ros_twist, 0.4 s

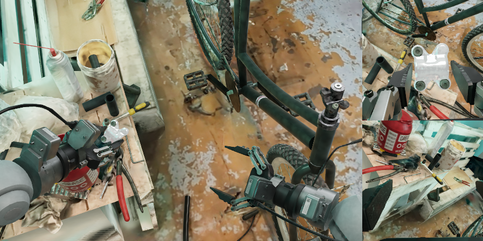R 489 -42 262, 37 85 -37, 86 -17 48, 95. L 515 199 282, 68 -32 -66, -48 -88 -7, 46. Camera 181 -13 1063, 45 8 -89, 17 -99 0

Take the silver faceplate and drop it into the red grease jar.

right_twist: {linear: {x: 0.000, y: -0.001, z: 0.000}, angular: {x: 0.00, y: 0.00, z: 0.00}}
right_gripper: {position: 0.095}
left_twist: {linear: {x: -0.022, y: 0.113, z: -0.015}, angular: {x: -0.09, y: 0.03, z: 0.28}}
left_gripper: {position: 0.025}
